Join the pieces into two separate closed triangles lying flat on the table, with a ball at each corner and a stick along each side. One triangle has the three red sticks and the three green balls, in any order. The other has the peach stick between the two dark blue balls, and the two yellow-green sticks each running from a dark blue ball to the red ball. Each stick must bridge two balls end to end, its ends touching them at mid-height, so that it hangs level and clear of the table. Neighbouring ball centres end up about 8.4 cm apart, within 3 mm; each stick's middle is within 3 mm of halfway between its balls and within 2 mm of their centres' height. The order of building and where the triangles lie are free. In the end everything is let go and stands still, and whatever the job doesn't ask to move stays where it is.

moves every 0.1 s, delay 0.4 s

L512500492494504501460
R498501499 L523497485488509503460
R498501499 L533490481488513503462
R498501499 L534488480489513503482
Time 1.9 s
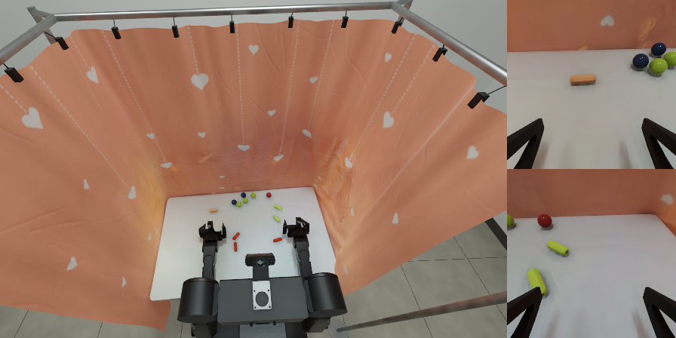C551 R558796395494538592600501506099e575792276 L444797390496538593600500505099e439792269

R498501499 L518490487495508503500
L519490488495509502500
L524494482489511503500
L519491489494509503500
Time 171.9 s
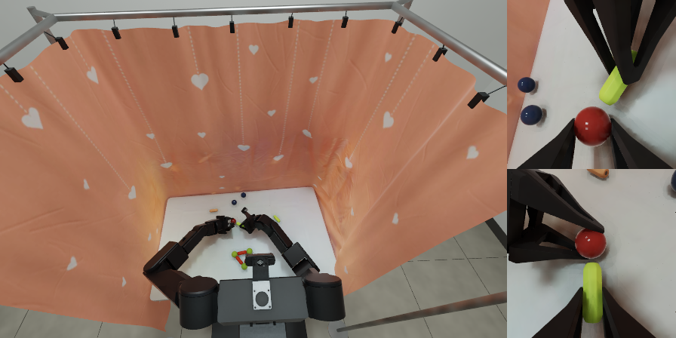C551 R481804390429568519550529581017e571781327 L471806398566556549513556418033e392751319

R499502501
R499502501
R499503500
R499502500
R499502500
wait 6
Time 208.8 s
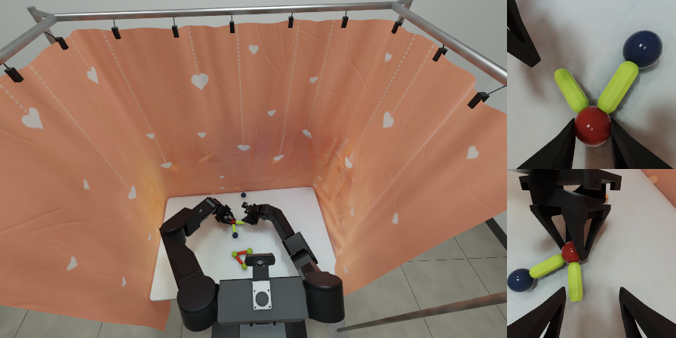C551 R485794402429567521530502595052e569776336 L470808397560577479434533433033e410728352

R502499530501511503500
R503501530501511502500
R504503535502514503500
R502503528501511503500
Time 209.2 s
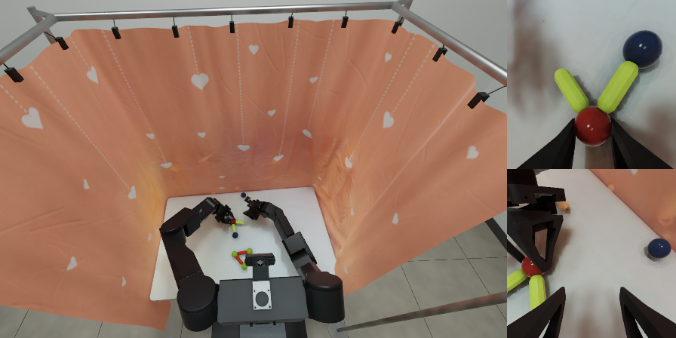C551 R487794413431563537547499589052e568776336 L470808397560577479434533433033e410728352

R501504526501510503500
R503506529501511502500e493490513
R503507527500511502500e493489514
R501506516500506500500
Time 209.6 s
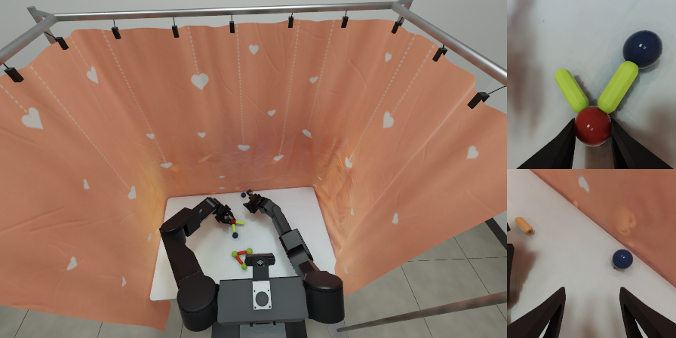C551 R488792426436557551561498579052e564774339 L470808397560577479434533433033e410728352

R495511508499504500500
R493513508500504500500
R493513509500504500500
R495511508499503500500
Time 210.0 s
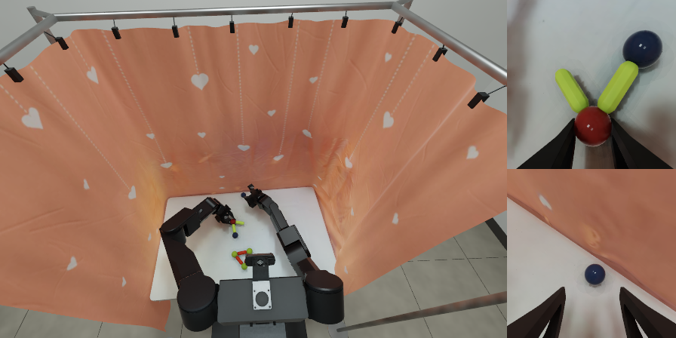C551 R490792436442553562572498569052e561772342 L470808397560577479434533433033e410728352

R497509505499502499500e498493508
R498509504e501492508
R497510503
R501513505
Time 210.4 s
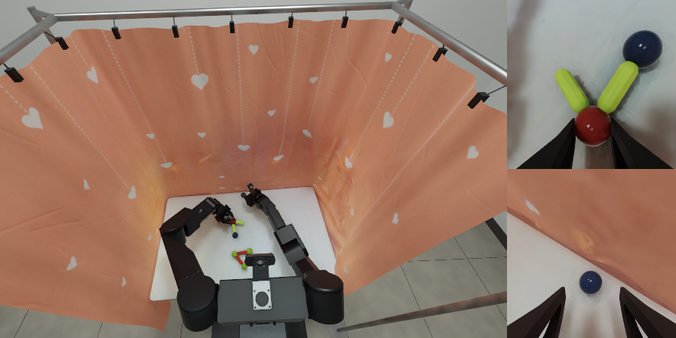C551 R488794440444550566577500564052e558770344 L470808397560577479434533433033e410728352

R501513504
R501510502
R500506501
R498504501
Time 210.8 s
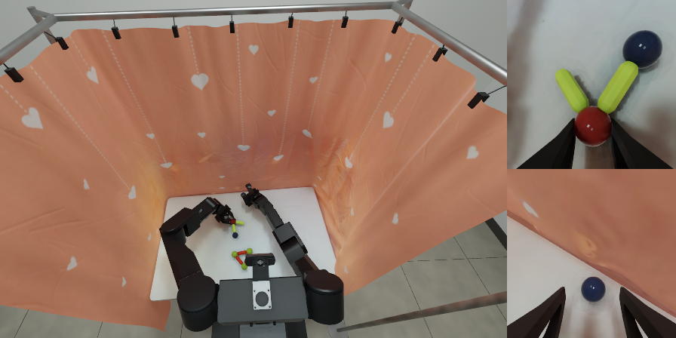C551 R486796442445550567577500564052e557768346 L470808397560577479434533433033e410728352

R498503501
R498503500
R498503499
R498502499
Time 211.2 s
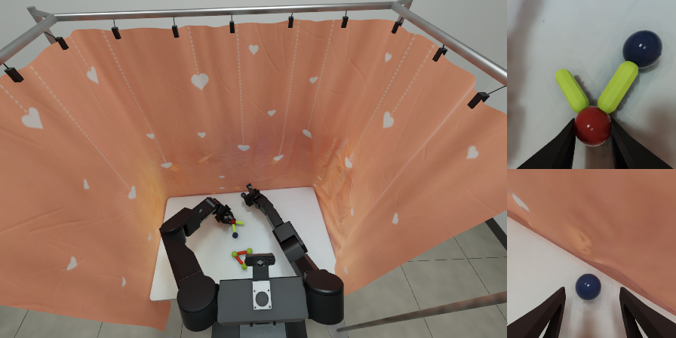C551 R487798443446550567578500563052e557768347 L470808397560577479434533433033e410728352

R499502500
hold
hold
hold
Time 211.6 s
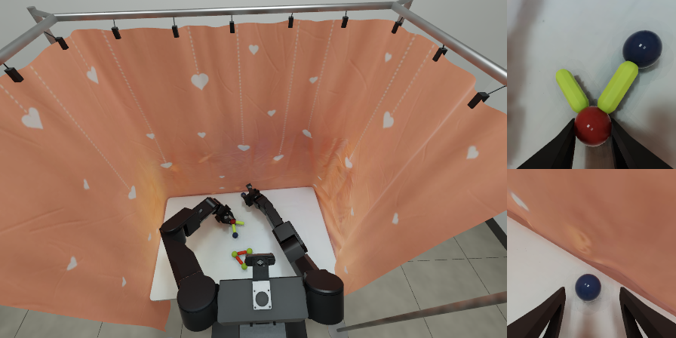C551 R486798443446551567578499563052e557767347 L470808397560577479434533433033e410728352

hold
R499503500
R497506501
R496509501 L500499500
